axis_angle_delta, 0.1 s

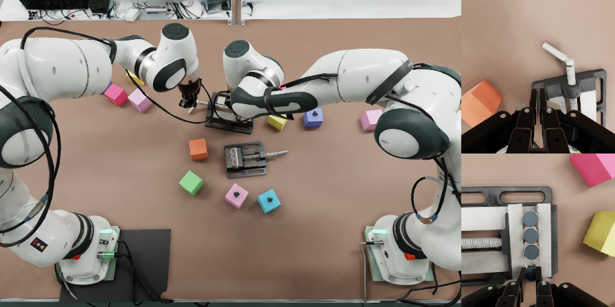R 444 -14 79, -2 -8 -100, -21 -97 9, 15. L 463 173 127, -1 0 -100, 91 -41 -1, 7. Camera -85 24 1035, 36 1 -93, 0 -100 -1

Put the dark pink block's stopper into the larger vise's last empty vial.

right position: 0.0 -0.1 -0.3; rotation: 0.00 -0.93 0.37 0.1; gripper: 1.5
left rotation: -0.64 -0.56 -0.53 0.1; gripper: 0.6
